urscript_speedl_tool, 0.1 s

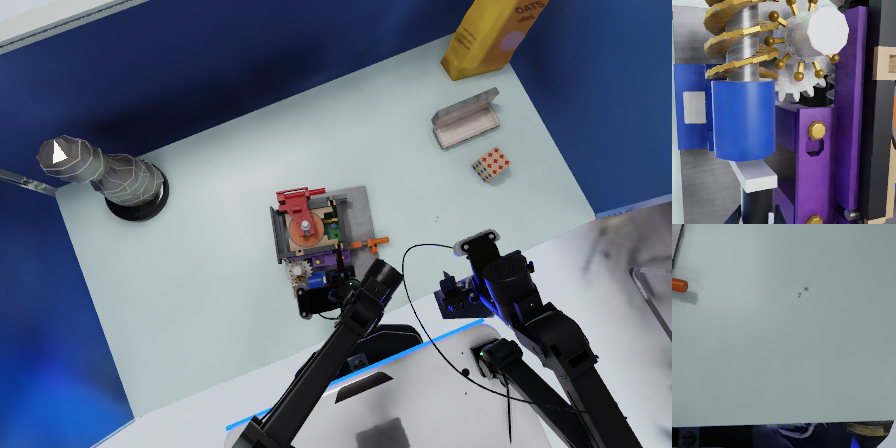R 253 772 34, -16 88 44, 94 0 35, 86. L -4 883 14, -31 90 31, -16 -37 92, 12. Camera 968, 0 99 15, 100 0 0

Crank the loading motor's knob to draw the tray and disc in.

speedl(in_tool([0.000, 0.000, 0.000, 0.00, 0.00, 0.00]), a=5) # right
rq_move(2) # right
speedl(in_tool([0.000, 0.000, 0.000, 0.00, 0.00, 0.00]), a=5) # left
rq_move(255) # left
